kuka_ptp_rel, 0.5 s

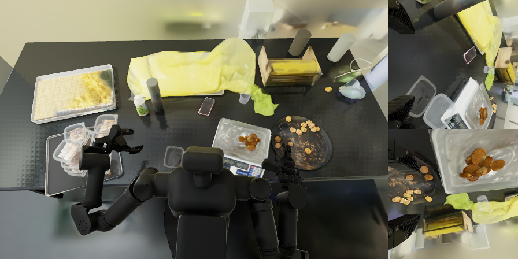R joints 67 -10 -58 -156 26 4 36, 263 -453 229, 84 -16 -53, 49 -23 84, 74. L joints 44 43 63 -139 35 46 -70, 302 349 239, 47 -64 -61, -79 -61 3, 105. Camera -190 31 1327, 46 1 -89, 3 -100 1

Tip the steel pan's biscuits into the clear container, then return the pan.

R: PTP_REL {A1 8.54, A2 -10.95, A3 4.63, A4 25.23, A5 3.88, A6 -41.72, A7 -25.17}
R: GRIP(49.6)
L: PTP_REL {A1 5.98, A2 11.97, A3 -1.06, A4 9.03, A5 -5.68, A6 -10.09, A7 -14.72}
